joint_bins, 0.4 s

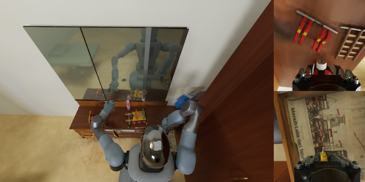R joints 60 74 -137 114 84 -27 -17, 279 -230 66, -21 -13 -97, 98 -11 -19, 17. L joints -14 -50 70 -46 27 28 78, 547 581 64, -11 62 -78, -99 -17 0, 50. Camera -124 76 1340, 66 2 -75, 3 -100 0

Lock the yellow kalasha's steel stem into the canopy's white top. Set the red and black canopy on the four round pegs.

128 129 128 128 129 129 128 45 126 127 134 129 124 129 126 124
